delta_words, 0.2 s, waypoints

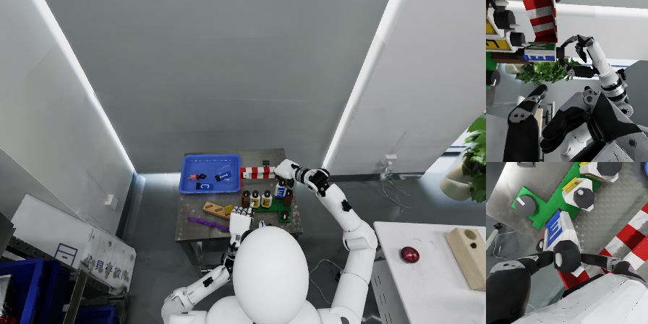R 168 899 606, -4 99 9, -63 -10 77, 28, tips -5 111 212, -5 156 204, -15 117 145, -33 120 143, -51 125 142. L 41 891 483, 79 -2 61, -5 -100 2, 49, tips 86 91 178, 89 168 183, 74 120 126, 90 121 117, 107 125 111. Camera 1117, 0 78 63, 100 0 0

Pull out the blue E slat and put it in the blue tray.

R right 5 up 21 near 11 tipaway 1 tipleft 3 close 28i500500500 L tipaway 0 open 6t500500500i500499500
